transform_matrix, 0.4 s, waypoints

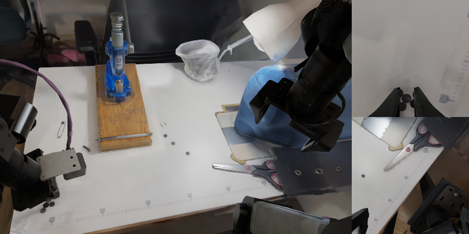R 136 -306 228, 8 -11 -99, -81 -58 1, 89. L 194 132 33, 6 -28 -96, -97 -24 0, 13. Camera -78 7 563, 62 -27 -74, -25 -96 14
right matrix: 0.580 -0.811 0.075 0.136 -0.803 -0.584 -0.115 -0.306 0.137 0.006 -0.991 0.228; gripper: 0.089
left matrix: 0.234 -0.970 0.064 0.194 -0.930 -0.243 -0.277 0.132 0.285 0.005 -0.959 0.033; gripper: 0.013

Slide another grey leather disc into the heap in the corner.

right matrix: 0.577 -0.813 0.079 0.136 -0.804 -0.582 -0.121 -0.307 0.145 0.006 -0.989 0.228; gripper: 0.090
left matrix: 0.233 -0.970 0.066 0.212 -0.932 -0.242 -0.270 0.076 0.278 0.002 -0.961 0.042; gripper: 0.009
